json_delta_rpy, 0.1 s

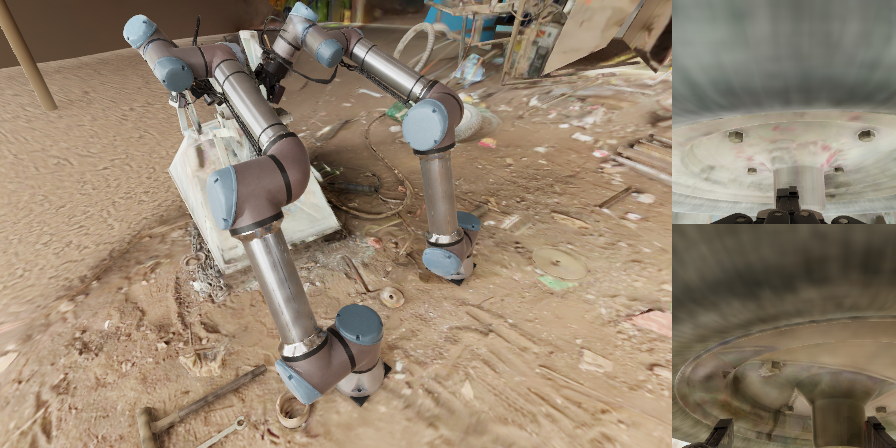R 658 34 559, 39 42 -82, 92 -20 34, 88. L 724 135 571, 23 -66 -71, -84 24 -49, 1. Camera -299 685 874, 55 -59 -59, -74 -68 -1

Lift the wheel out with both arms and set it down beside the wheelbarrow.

{"right": {"position": {"x": 0.4, "y": -0.1, "z": 2.0}, "rotation": {"roll": -0.5, "pitch": -1.1, "yaw": 0.3}}, "left": {"position": {"x": -0.6, "y": 0.0, "z": 2.5}, "rotation": {"roll": -0.2, "pitch": -0.4, "yaw": 0.3}, "grip": 0.00}}
